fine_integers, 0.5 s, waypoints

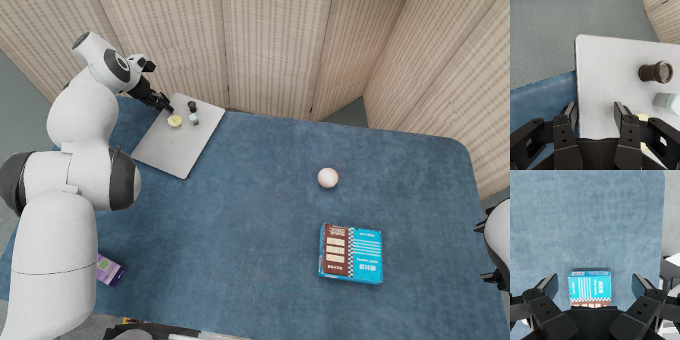R 337 -461 300, 0 0 -100, -100 1 0, 85. L 754 387 30, 7 -43 -90, -26 -88 40, 44. Camera 153 -42 897, 43 7 -90, 17 -99 0
33687,-46096,30013,22069,-22338,71,8495,75360,38691,2976,26795,-3260,1800,4411

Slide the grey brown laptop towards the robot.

33682,-46074,30001,22071,-22340,71,8494,75336,38599,2978,26791,-3275,1794,4419
